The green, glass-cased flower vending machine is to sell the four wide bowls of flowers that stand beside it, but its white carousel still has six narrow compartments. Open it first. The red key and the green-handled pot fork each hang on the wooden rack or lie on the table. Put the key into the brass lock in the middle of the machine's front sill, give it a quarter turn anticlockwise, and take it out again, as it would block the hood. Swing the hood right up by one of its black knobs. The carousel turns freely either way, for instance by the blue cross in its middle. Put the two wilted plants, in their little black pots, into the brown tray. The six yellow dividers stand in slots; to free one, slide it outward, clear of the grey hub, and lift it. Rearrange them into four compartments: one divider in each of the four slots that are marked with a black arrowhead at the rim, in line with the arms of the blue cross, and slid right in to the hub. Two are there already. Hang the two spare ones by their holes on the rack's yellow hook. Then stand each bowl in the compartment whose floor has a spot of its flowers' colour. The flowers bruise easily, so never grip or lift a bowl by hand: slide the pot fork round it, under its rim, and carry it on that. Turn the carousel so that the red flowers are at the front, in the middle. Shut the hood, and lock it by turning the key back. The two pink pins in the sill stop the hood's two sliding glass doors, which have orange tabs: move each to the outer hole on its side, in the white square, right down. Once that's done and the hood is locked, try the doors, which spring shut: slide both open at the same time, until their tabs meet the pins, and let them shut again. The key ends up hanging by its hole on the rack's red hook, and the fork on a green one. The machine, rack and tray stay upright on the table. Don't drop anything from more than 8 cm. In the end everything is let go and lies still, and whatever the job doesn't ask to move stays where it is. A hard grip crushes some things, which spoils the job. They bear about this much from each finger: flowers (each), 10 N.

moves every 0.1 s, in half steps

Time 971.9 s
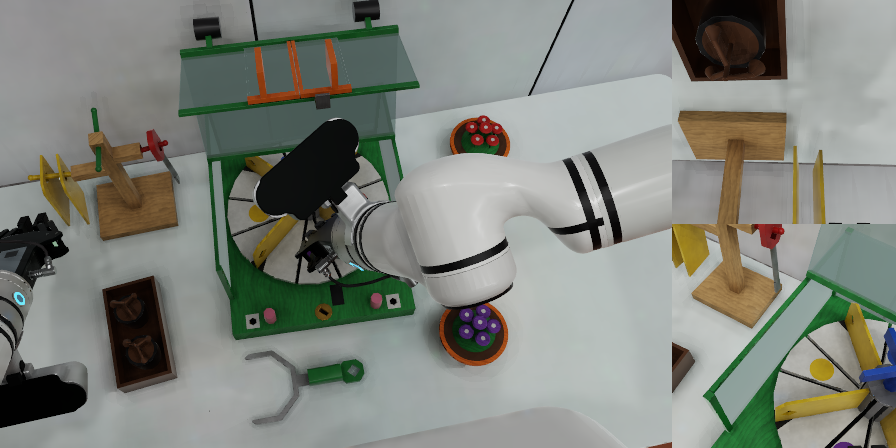C565 R493668323470587539568491573009e566575300 L411669327481558579403500477012e400588229

R515522458492468490506 L469506451
R513520456491466492509e529506500 L480506469
R513520458493466494506e531512496 L492502488
R517524457491468494510
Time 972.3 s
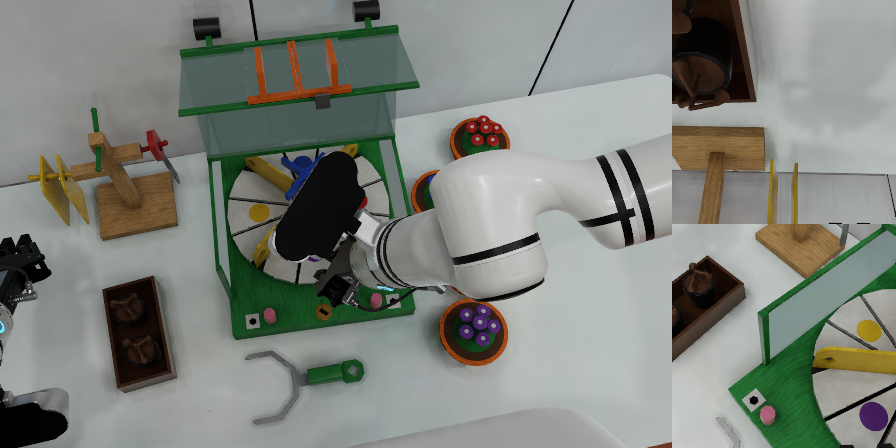C565 R496673314467591526546491588019e571575300 L408670322481558579403499477012e399588224

R515522456491466494507
R513518460493466496507
R513518460494466499500e526514495
R513520460494466499500e528524492
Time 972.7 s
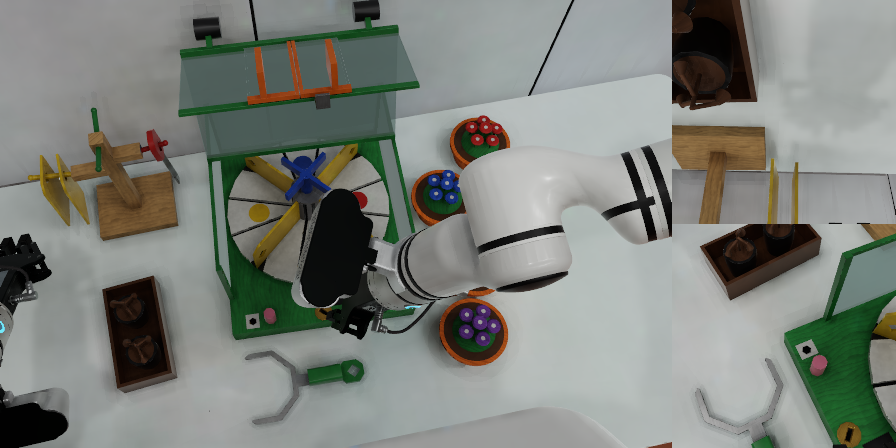C565 R499677305465593513519494598026e575575300 L408670322481558579403499477012e399588223

R516524454492468498500
R507512475494484501500
R504508480496486501500
R507512475498478502500e518522492
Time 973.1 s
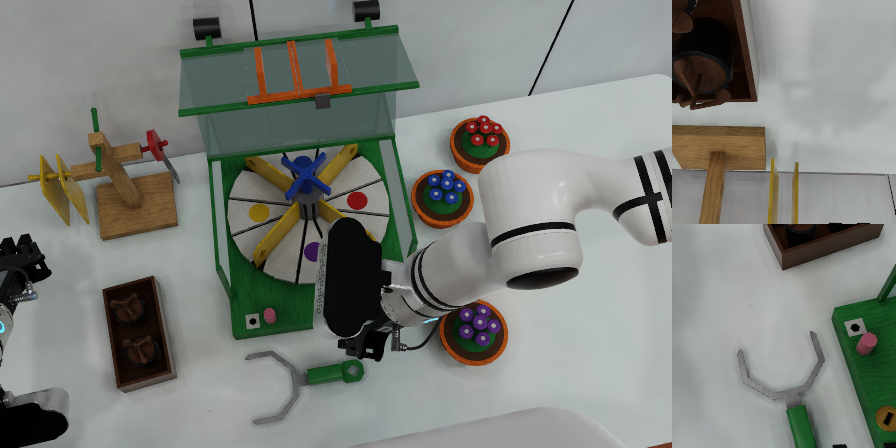C565 R502680299464593504501496600026e578576299 L408670322481558579403500477012e399588223

R508512473496480501500e521528488
R506510481496492499500
R503506486496494501500
R501506486498488502500
